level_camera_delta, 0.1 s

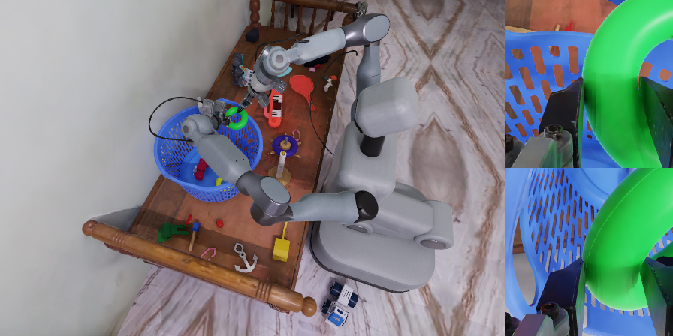R -59 839 799, -50 87 4, -28 -12 -95, 29. L -110 853 772, 25 62 74, 95 0 -32, 29. Camera 1180, 0 86 51, 100 0 0

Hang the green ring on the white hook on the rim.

R500500500500500500471 L500500500500500500514
